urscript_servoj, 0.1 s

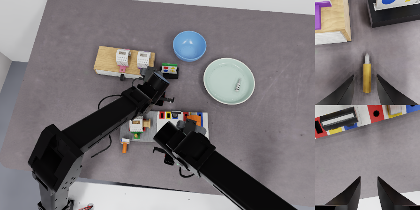R joints 52 97 76 -68 1 63, 188 -64 85, -1 0 -100, -19 -98 0, 22. L joints -36 122 86 -27 -13 -24, 430 50 21, 50 -6 -87, -13 -99 0, 28. Camera 144 5 763, 31 3 -95, 9 -100 0
servoj([0.9125, 1.7010, 1.3201, -1.1848, 0.0129, 1.1035]) # right
rq_move(195) # right
servoj([-0.6223, 2.1220, 1.4947, -0.4692, -0.2345, -0.4220]) # left
rq_move(178) # left

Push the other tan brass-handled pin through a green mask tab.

servoj([-0.6204, 2.1348, 1.4903, -0.4491, -0.2232, -0.4102]) # left
rq_move(187) # left
